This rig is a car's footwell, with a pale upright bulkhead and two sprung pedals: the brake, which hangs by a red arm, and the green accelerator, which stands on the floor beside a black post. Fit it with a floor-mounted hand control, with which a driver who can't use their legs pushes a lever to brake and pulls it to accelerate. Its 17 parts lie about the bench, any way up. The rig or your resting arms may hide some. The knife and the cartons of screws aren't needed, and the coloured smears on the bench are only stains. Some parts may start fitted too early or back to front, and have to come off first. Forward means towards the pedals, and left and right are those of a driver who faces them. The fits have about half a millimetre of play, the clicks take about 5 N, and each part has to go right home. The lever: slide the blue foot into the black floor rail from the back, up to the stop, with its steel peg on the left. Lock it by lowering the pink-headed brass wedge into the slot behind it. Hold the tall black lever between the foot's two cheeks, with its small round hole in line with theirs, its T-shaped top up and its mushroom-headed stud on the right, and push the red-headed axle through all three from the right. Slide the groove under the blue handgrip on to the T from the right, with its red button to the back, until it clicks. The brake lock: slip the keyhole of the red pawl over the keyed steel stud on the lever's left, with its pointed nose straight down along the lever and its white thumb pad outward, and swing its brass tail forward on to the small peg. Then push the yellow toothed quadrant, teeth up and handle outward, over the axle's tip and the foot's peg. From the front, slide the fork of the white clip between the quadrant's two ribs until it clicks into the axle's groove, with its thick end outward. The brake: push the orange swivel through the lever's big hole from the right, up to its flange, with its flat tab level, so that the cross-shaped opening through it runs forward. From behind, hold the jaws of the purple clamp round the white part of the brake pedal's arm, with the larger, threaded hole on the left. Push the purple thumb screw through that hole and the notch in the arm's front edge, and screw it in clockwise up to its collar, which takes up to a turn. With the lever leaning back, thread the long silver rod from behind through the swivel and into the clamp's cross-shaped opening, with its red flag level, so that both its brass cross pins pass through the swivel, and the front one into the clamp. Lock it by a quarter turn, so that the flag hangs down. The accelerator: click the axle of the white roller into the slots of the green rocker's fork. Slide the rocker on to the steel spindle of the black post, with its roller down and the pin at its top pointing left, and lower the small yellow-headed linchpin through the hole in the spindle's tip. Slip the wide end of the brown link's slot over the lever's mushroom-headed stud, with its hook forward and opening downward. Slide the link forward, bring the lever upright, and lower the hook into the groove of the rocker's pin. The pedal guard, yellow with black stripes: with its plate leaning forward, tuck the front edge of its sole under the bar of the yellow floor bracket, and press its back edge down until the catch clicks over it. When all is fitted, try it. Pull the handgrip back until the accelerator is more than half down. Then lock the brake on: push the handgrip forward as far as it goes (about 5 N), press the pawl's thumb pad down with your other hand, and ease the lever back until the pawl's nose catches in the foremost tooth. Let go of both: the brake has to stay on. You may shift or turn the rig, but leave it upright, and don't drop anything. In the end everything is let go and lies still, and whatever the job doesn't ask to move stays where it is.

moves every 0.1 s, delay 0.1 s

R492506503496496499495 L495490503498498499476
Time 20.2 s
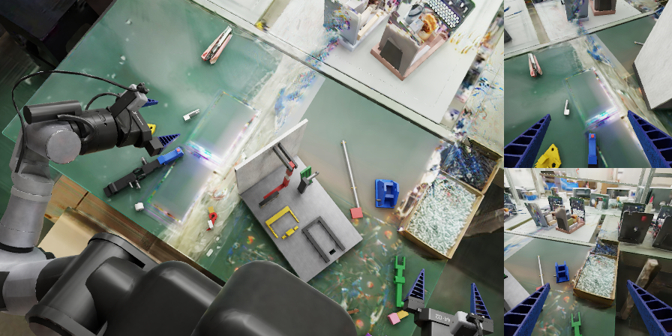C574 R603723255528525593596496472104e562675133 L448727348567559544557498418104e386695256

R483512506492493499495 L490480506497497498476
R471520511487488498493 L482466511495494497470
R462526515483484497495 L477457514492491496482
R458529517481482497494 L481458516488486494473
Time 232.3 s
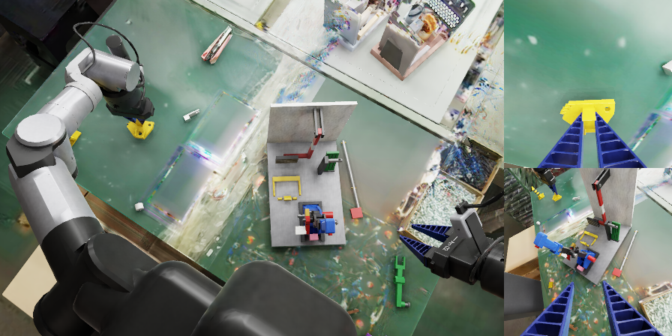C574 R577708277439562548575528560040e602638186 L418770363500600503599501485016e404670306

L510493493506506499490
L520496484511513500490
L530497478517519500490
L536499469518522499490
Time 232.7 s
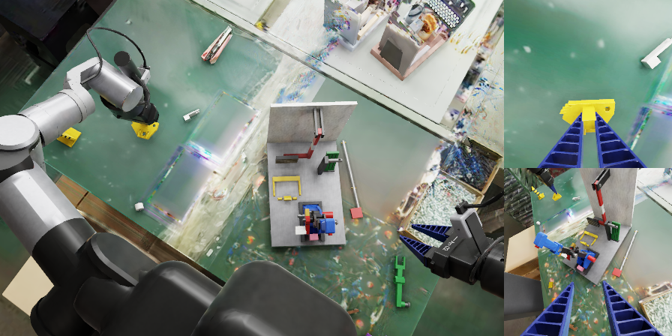C574 R577708277439562548575528560040e602638186 L425767360502598522595505470016e396662302

L537500467517522499490
L536500468517521499490
L523501478509513499490
L523500478510513499490e491511488
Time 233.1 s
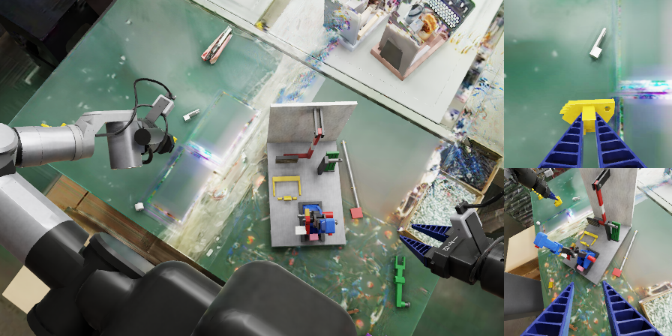C574 R577708277439562548575528560040e602638186 L437767348512591541585512448016e389659296

L530497480518518500490e488521481
L536501467518520499490
L535500469518519499490
L534500470518519499490
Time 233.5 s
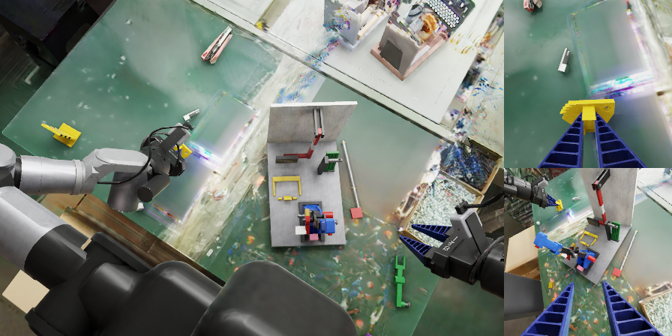C574 R577708277439562548575528560040e602638186 L451765340527575560567530432016e385668288

L533500471518519499490
L532501471519519499490
L531501472519519500490e498533460
L530502472518519500490e501530461
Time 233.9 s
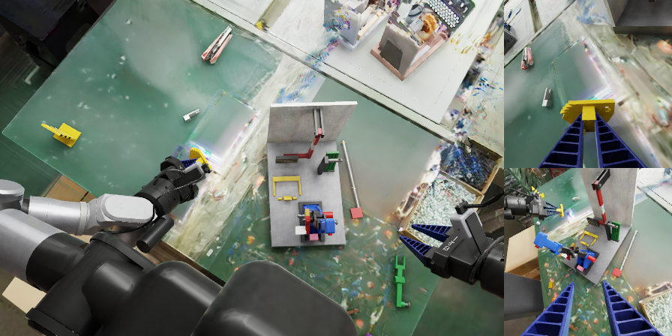C574 R577708277439562548575528560040e602638186 L466764328549555568547550427016e383681275

L530501474519519500490
L530502473519519500490
L531503472518519500490
L531503473519519501490
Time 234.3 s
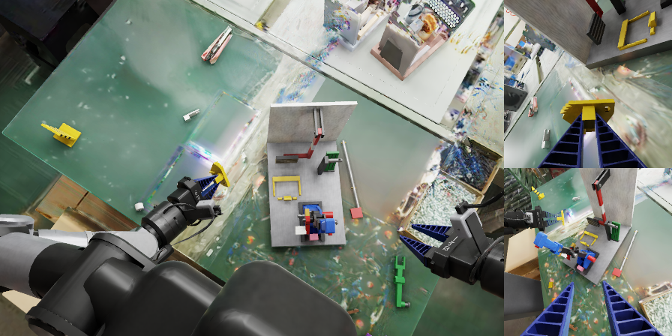C574 R577708277439562548575528560040e602638186 L480763317569534564527570434016e386692265

L533500475520520500490
L533500475519520500490
L533500476520520500490
L533500475520520499490
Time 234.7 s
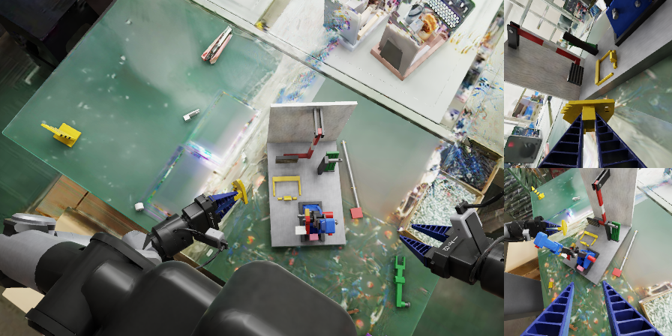C574 R577708277439562548575528560040e602638186 L494762305586516548510587452016e392699268

L533500475520520500490
L534499475520519500490
L534498476520519499490
L533499476520520499490
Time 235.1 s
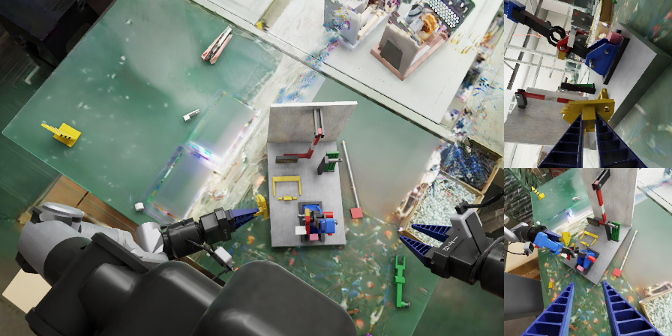C574 R577708277439562548575528560040e602638186 L507762293597504524501597478016e401704274

L531499481517516500490
L529499485514513500490
L525499490508508499490
L522500496504504500490
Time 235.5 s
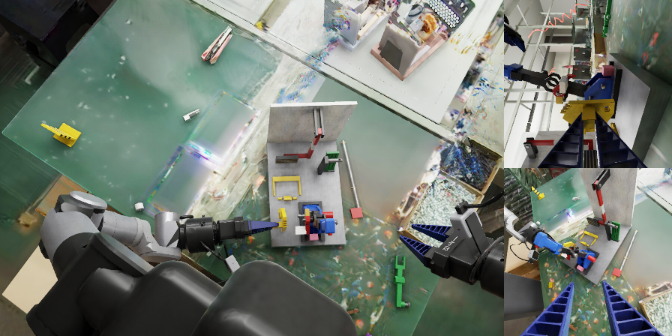C574 R577708277439562548575528560040e602638186 L519761287600500505500600497016e410708279

L517500498502502500490
L513499500
L507500500
L503499500
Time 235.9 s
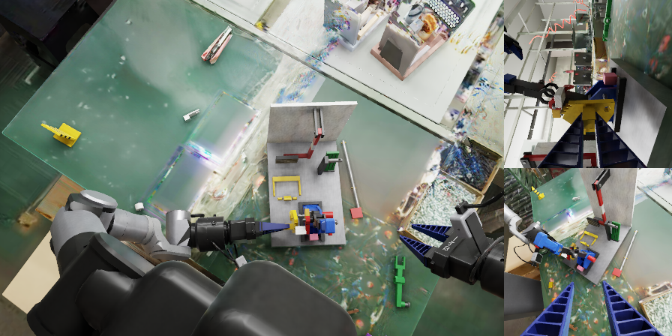C574 R577708277439562548575528560040e602638186 L524761286600500504500600498016e413709280

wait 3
L501500500
L502501501
L503501501
L504500500
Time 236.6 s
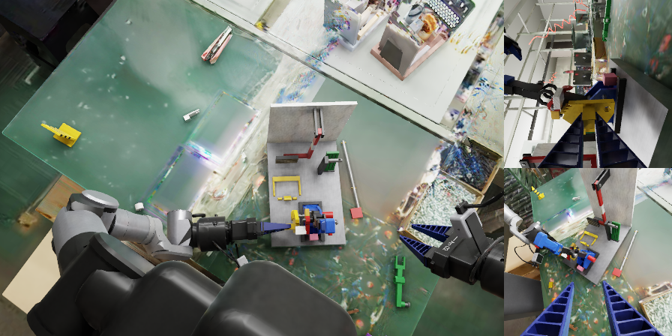C574 R577708277439562548575528560040e602638186 L524762286600500504500600499016e414710280

L504500500
L504500500
L504500501
L503499501
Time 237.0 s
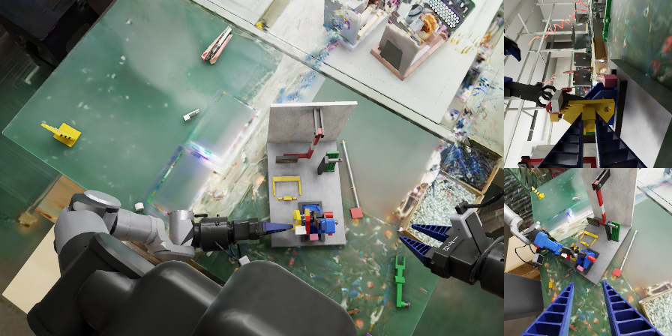C574 R577708277439562548575528560040e602638186 L526762286600500503500600499016e415710280

L503499501
L503499501
L503499501
hold
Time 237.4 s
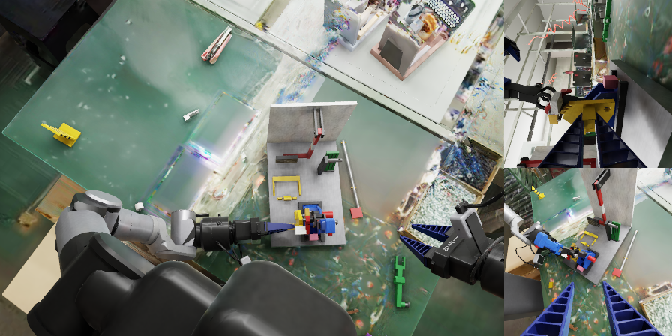C574 R577708277439562548575528560040e602638186 L527762286600500503500600499016e416710280

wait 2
L504499501501500499490
L506500501
L506500500
L504499500
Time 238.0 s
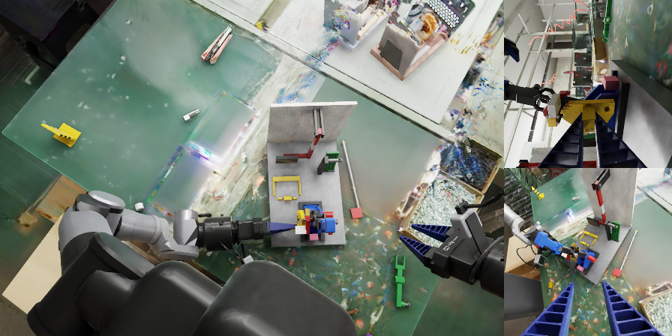C574 R577708277439562548575528560040e602638186 L529762286600500503500600499016e417711280

L504499501
L504500501
L504500500
L504500500
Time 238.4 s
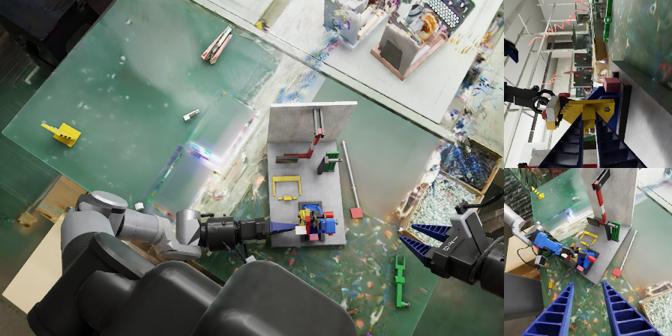C574 R577708277439562548575528560040e602638186 L530762286600500503500600499016e418711280

L504500500
L503499501
L502499500
L502500500
L502500501
L502500501
L502499500
L502499500
L502500501
L502500501
L502499500
L502499500
L502500501
L502500501
L501500500
hold
L501499500500500500521
L501499500500500500521
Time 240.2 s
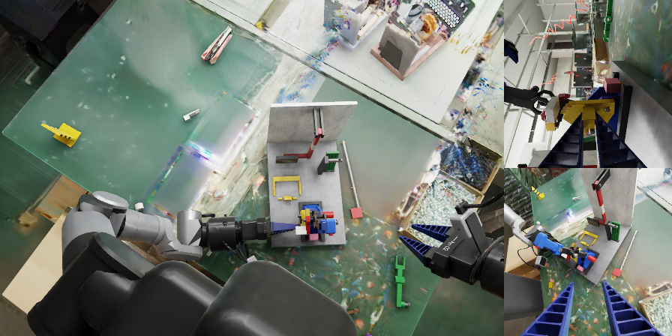C574 R577708277439562548575528560040e602638186 L531762286600500503500600500019e419712280

L500500500500500500516
hold
hold
hold
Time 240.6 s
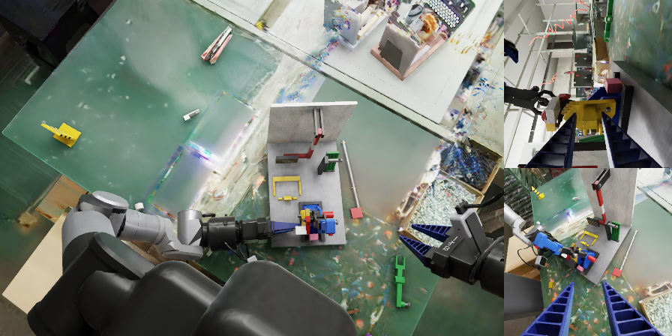C574 R577708277439562548575528560040e602638186 L531762286600499503501600500035e418711280

hold
L496500500
L493500500
L488501499
L485501498
L481501498
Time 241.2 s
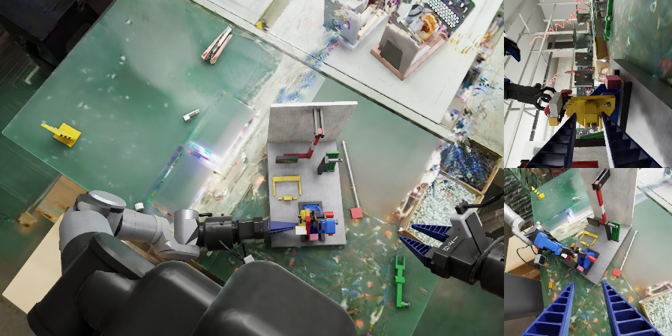C574 R577708277439562548575528560040e602638186 L527761286600499504501600500035e416710280

L478501497
L477498506497497499500
L478495515495493498500
L470490528491487496500
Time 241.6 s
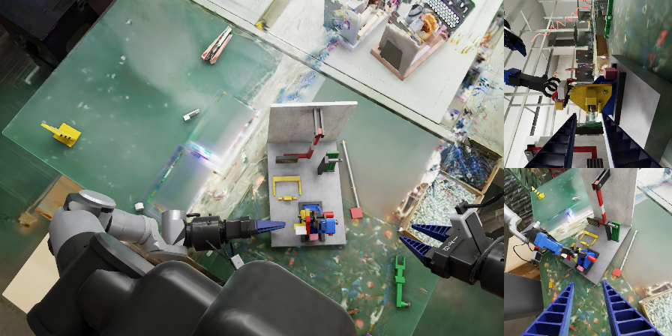C574 R577708277439562548575528560040e602638186 L518760289600498508503600497035e410708279

L462487536488484494500
L457487540487481493506
L457487541486480491506
L457488539485479490500
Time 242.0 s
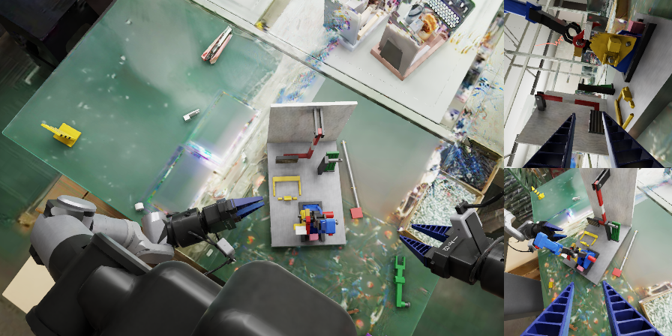C574 R577708277439562548575528560040e602638186 L502755307593491536517596479040e403705276

L458489540485478490500
L459489538485478489500e488493493
L461489538485478488500e490494494
L465491534485479487500
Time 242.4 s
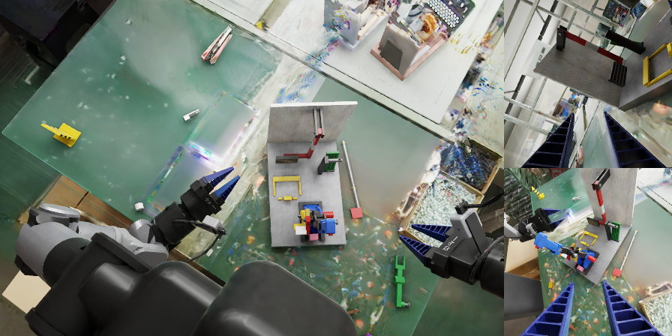C574 R577708277439562548575528560040e602638186 L485750324574490566540586468040e397703271

L465492534485479487500
L467493532485479487500
L470494530486479486500
L473496528486479486500
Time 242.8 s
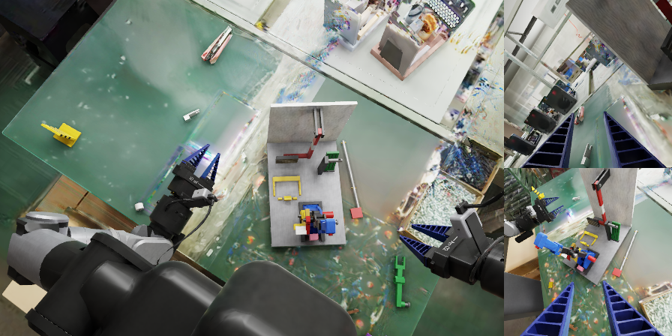C574 R577708277439562548575528560040e602638186 L471748339548496588566568467040e395702267

L474497527485479486500
L477497525485479486500
L479498523486480485500
L481499521486480485500
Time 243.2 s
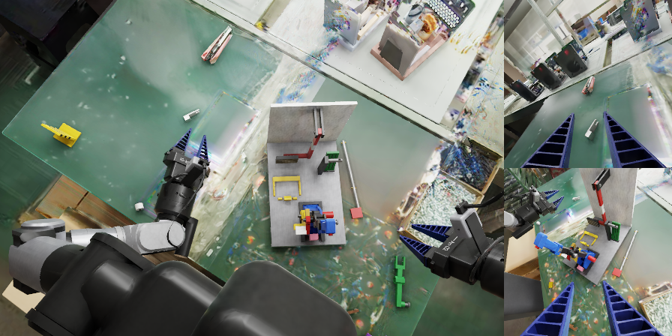C574 R577708277439562548575528560040e602638186 L461748350518511598586545478040e396704265

L482501520485480486500
L487501519485480485500
L489501518485480485500
L492503516485481485500
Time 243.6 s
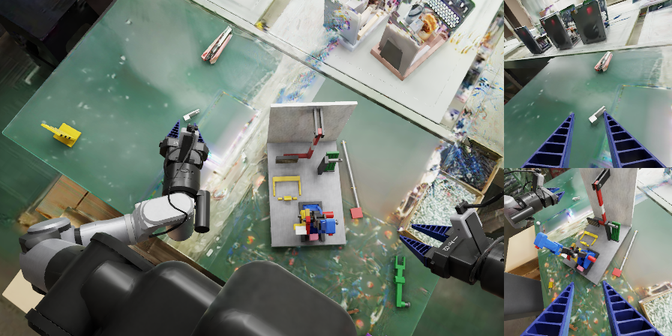C574 R577708277439562548575528560040e602638186 L453751357493535593597524498040e402708267

L492504515485481486500
L494507513484481486500
L497508512483481486500
L499510509482482487500
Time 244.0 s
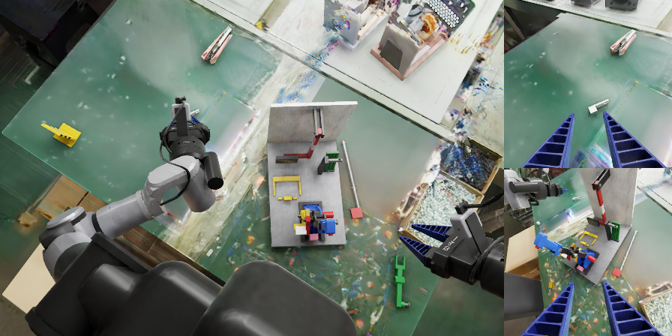C574 R577708277439562548575528560040e602638186 L451756362478561577597507522040e412711274

L501512508482483488500
L502513504484486490500
L504512502486488491500e526501515
L504514501489491494500e521501510
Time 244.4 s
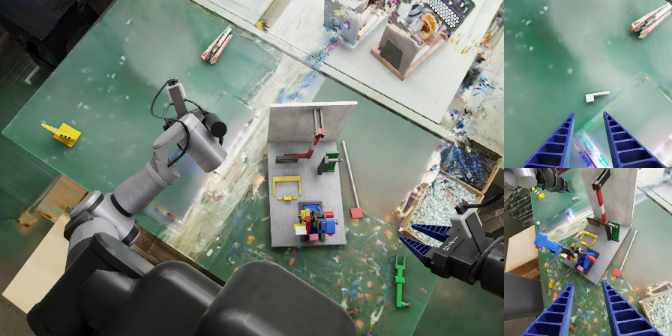C574 R577708277439562548575528560040e602638186 L452761363475581554591501541040e423712282

L504514502492494495500
L501514501494496497500
L499512503497497498500
L500507502
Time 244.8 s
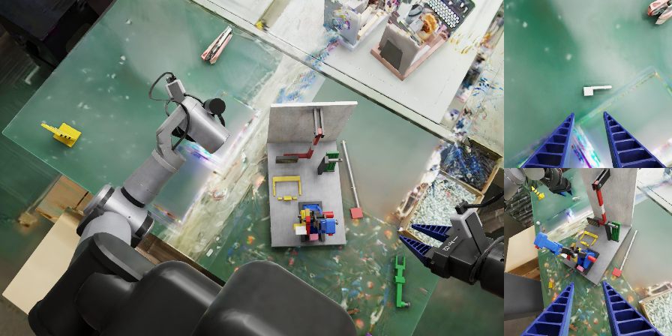C574 R577708277439562548575528560040e602638186 L453767364476586545588500547040e428712285

hold
hold
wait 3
L498509504
L496517508
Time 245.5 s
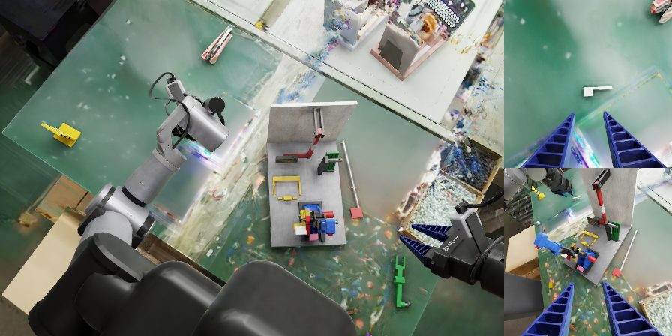C574 R577708277439562548575528560040e602638186 L453769365476586545588500547040e429712285

L495513505
L496511505
L497511506
L496512504
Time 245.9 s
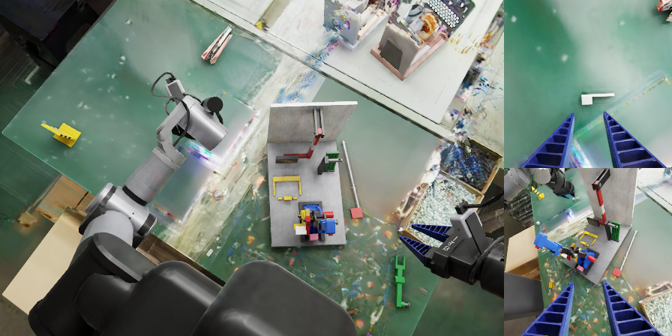C574 R577708277439562548575528560040e602638186 L451774367476586544588500548040e429712286

L498507502
L498505502
L498505503
L498506503
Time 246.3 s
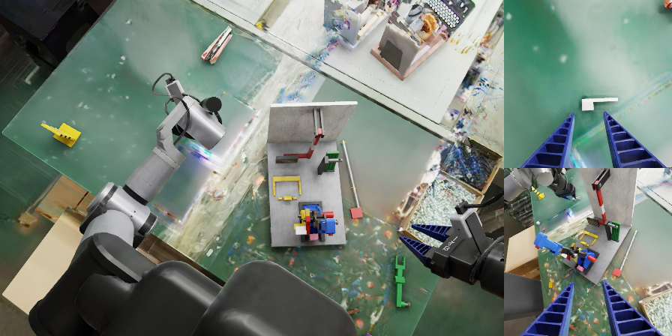C574 R577708277439562548575528560040e602638186 L451777369476586544588500548040e430711286

L498505503
L499503501
L499503501
L499504502
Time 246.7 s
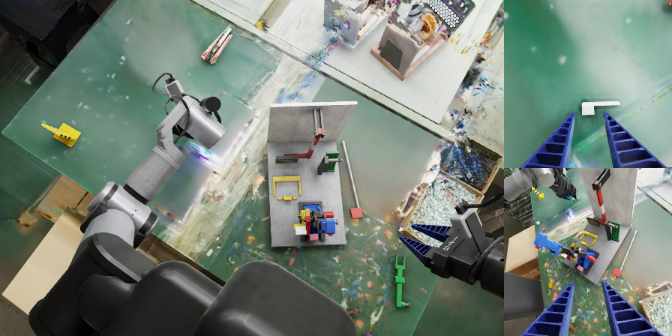C574 R577708277439562548575528560040e602638186 L450778369476586544588500548040e430711287

L498504502
L499503501
L499502501500500501460
L500500501500500501460
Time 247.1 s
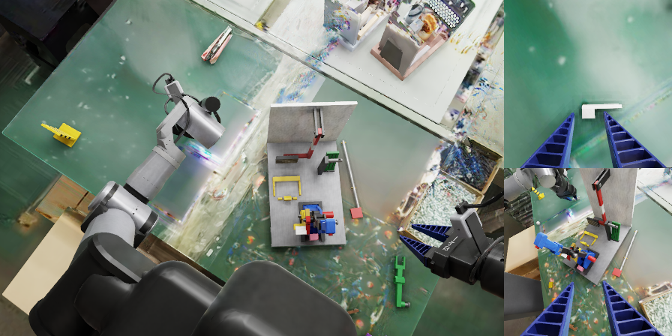C574 R577708277439562548575528560040e602638186 L450780370476586544588500548026e430711287

L500500500500501501474
L500500500500500501485
L499500500500500501485
L499500500500500500485
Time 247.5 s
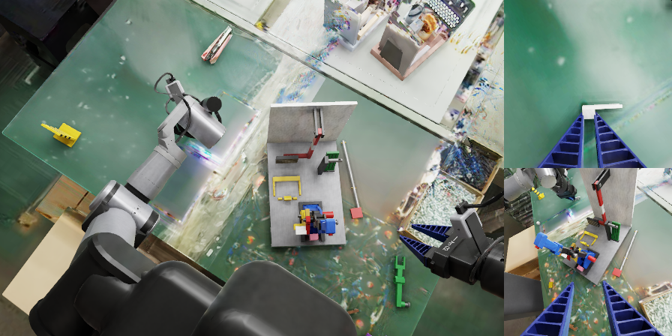C574 R577708277439562548575528560040e602638186 L450780370475586544588500548015e431711287

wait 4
L501488499
L502476499500501500490
L504476500501503500490
L504482498501504500490
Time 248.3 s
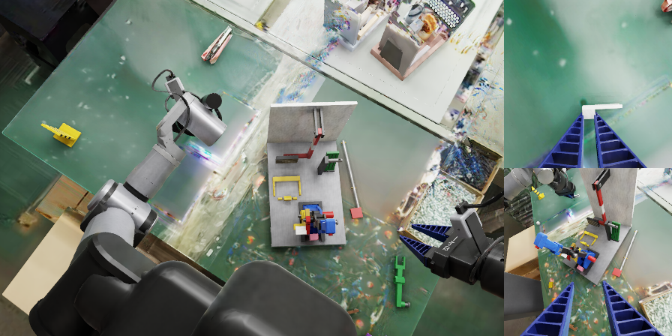C574 R577708277439562548575528560040e602638186 L451773370476586545589500546015e429711287

L507489493500507500490
L510492492500509500490
L522495482500518501490
L533495475500526501490
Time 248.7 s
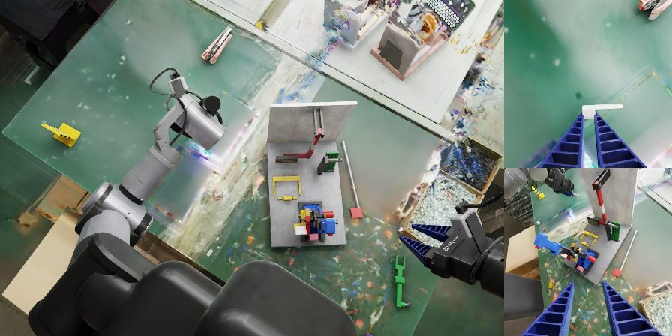C574 R577708277439562548575528560040e602638186 L457769366484586548595500531015e425711285

L538497471500529500490
L537496472500530500490
L537496470500530500490
L537496471501529500490
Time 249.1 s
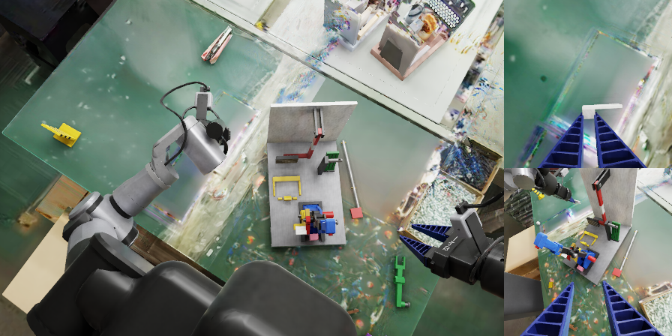C574 R577708277439562548575528560040e602638186 L473768353506586550599500488015e419712280

L537497470500529501490
L537497470500529501490
L538496471500529500490
L537497470500529500490
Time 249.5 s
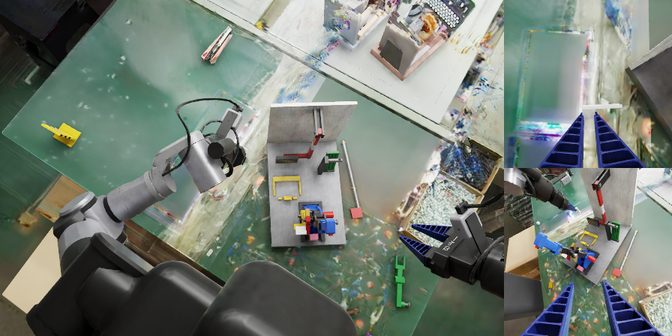C574 R577708277439562548575528560040e602638186 L488767340526587542585500447015e416710280

L537496472501530500490e502498506
L537495472500530500490e506498508
L538495471500528500490
L538495472501528500490
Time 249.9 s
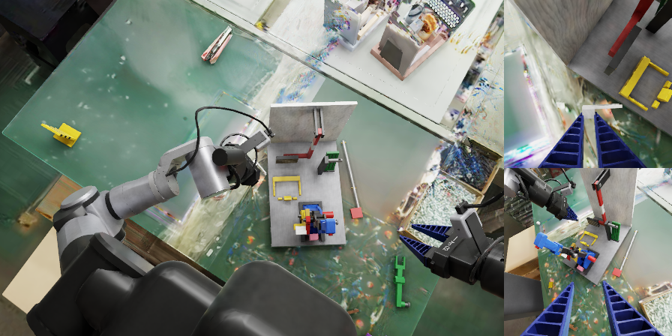C574 R577708277439562548575528560040e602638186 L504765327542586527554500416015e417709284

L537497471500529500490
L536497472500529500490
L532497477501524501490
L530497481501519501490
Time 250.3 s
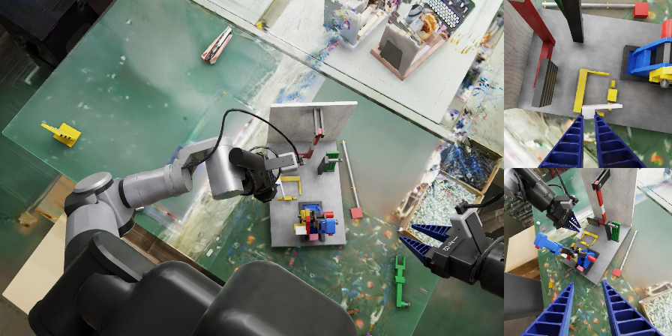C574 R577708277439562548575528560040e602638186 L518763315549586509516501401015e424707290

L525499484500512500490
L520500489500506500490
L515500493
L513499496
